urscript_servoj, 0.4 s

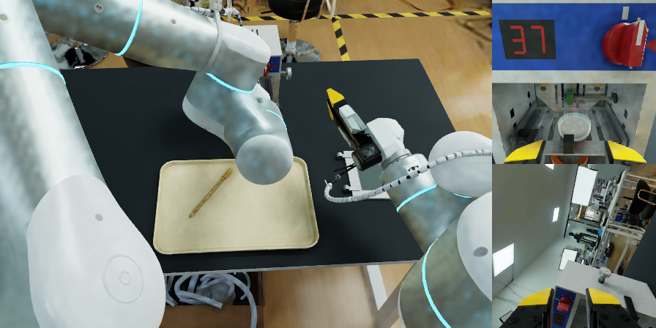R joints -88 89 -26 131 116 54 -56, 763 -195 217, 92 35 16, 23 -19 -95, 32. L joints 139 34 -17 112 152 23 151, 860 -17 130, 93 2 -37, 2 -100 0, 56. Camera 76 26 857, 62 -3 -79, -4 -100 1
servoj([-1.5301, 1.5584, -0.4596, 2.2885, 2.0188, 0.9357, -0.9735]) # right
rq_move(197) # right
servoj([2.4315, 0.5918, -0.3026, 1.9634, 2.6586, 0.3959, 2.6381]) # left
rq_move(152) # left

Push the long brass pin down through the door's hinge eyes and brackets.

servoj([2.4263, 0.6044, -0.3083, 1.9953, 2.6540, 0.3761, 2.6330]) # left
